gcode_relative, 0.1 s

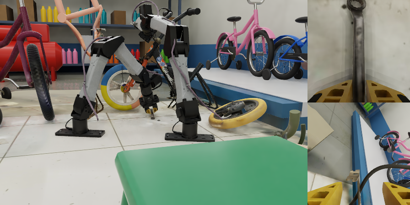R 500 -11 434, 98 -2 -21, 16 -59 79, 44. L 373 -35 20, 52 -13 -85, 15 -96 24, 13. Camera -1040 -187 361, 97 10 -20, 10 -99 1

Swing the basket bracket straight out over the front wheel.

T1 G91 G1 X0.4 Y0.1 Z-0.3 A0.0 B0.0 C0.0 S44.0
T2 G91 G1 X0.0 Y0.0 Z0.0 A0.0 B0.0 C0.0 S0.0
